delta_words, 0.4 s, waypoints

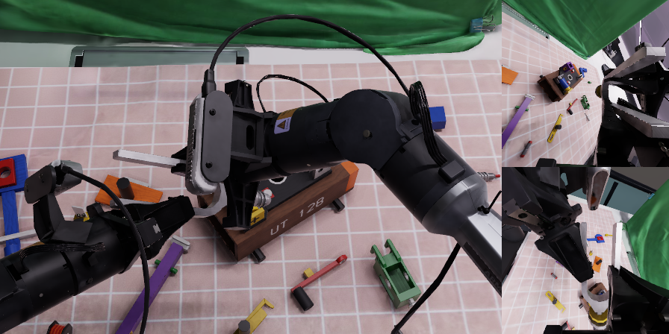R -69 584 335, -77 61 19, 1 -28 96, 8. L -80 595 289, 71 35 61, 58 -78 -23, 14. Camera 861, 0 87 49, 100 0 0

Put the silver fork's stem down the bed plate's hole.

R up 1 tipaway 0 open 30 L left 1 down 2 tipaway 0 close 14
